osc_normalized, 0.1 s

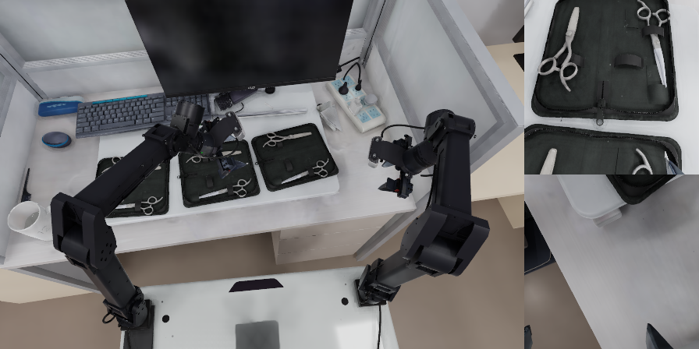R 264 -367 170, 12 32 -94, 92 -39 -1, 69. L 374 17 177, 19 -68 -71, -96 -29 2, 87. Camera -82 -22 917, 46 -3 -89, -9 -100 -1

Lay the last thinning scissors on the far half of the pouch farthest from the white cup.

[0.000, 0.000, 0.000, 0.000, 0.000, 0.000, -0.58, -0.013, 0.015, 0.005, 0.005, 0.001, 0.008, -1.00]
